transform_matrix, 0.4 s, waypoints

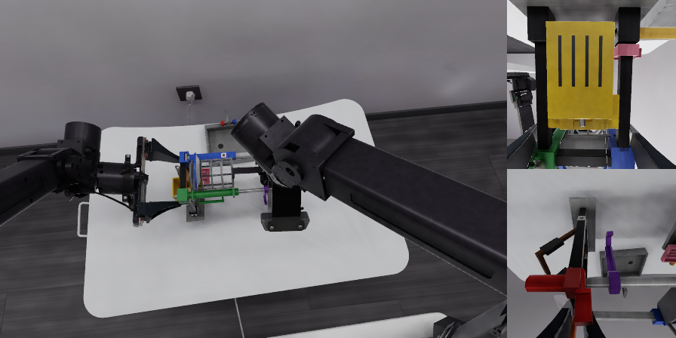R 350 -85 185, 34 -4 -94, 8 100 -1, 10. L 359 102 158, -5 -93 -36, 100 -5 0, 82. Camera 135 -7 743, 37 -5 -93, -13 -99 0
right matrix: -0.936 0.085 0.341 0.350 0.077 0.996 -0.037 -0.085 -0.343 -0.008 -0.939 0.185; gripper: 0.010
left matrix: 0.023 0.999 -0.047 0.359 0.364 -0.052 -0.930 0.102 -0.931 0.004 -0.365 0.158; gripper: 0.082

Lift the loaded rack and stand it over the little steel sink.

right matrix: -0.940 0.019 0.340 0.460 0.015 1.000 -0.015 -0.088 -0.341 -0.009 -0.940 0.182; gripper: 0.000
left matrix: -0.006 1.000 0.002 0.461 0.368 0.004 -0.930 0.099 -0.930 -0.005 -0.368 0.153; gripper: 0.042
